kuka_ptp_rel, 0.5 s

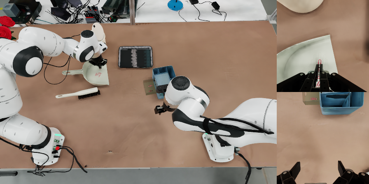R joints 39 -32 33 -161 24 131 42, 113 -196 186, 0 -1 -100, 19 -98 1, 88. L joints -24 30 -7 -119 6 149 -30, 520 243 34, 1 -1 -100, -6 -100 1, 7. Camera -192 -29 1141, 41 -1 -91, -2 -100 0

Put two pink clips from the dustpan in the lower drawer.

R: GRIP(88.7)
L: PTP_REL {A1 -0.12, A2 -0.26, A3 0.09, A4 0.24, A5 -0.13, A6 -0.67, A7 0.07}
L: GRIP(0.2)
